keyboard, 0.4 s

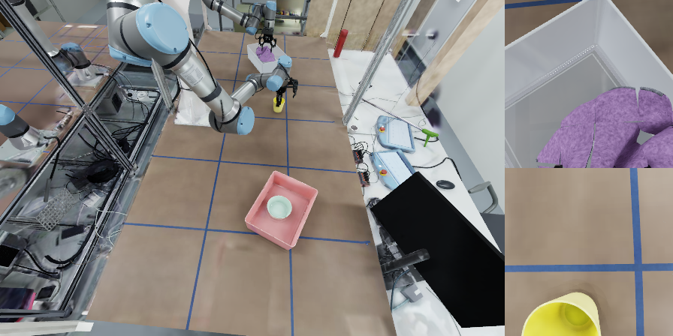R 194 923 1156, 1 99 14, -9 14 -99, 40. L 140 910 1783, -5 97 -23, -98 0 18, 71. Camera 1016, 2 82 57, 100 -3 0

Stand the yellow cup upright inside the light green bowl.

R> f5 x40 L> f15 x39
